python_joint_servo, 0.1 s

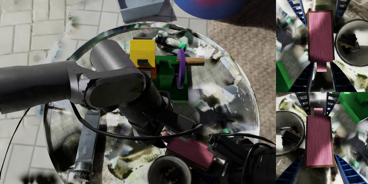R joints -52 -85 80 -132 126 -27 100, 287 -134 29, 26 53 -81, 90 -44 0, 74. L joints -86 42 -85 -87 -72 -56 -29, 337 -28 48, -19 -40 -90, -90 44 0, 36. Camera 126 34 797, 41 1 -91, 3 -100 0
right.servo_j([-0.913, -1.482, 1.390, -2.305, 2.204, -0.464, 1.743])
right.gripper.move(0.074)
left.servo_j([-1.494, 0.725, -1.484, -1.526, -1.252, -0.983, -0.511])
left.gripper.move(0.036)

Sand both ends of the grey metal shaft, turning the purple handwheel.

right.servo_j([-0.920, -1.502, 1.391, -2.317, 2.182, -0.459, 1.728])
left.servo_j([-1.502, 0.737, -1.480, -1.534, -1.243, -0.994, -0.508])
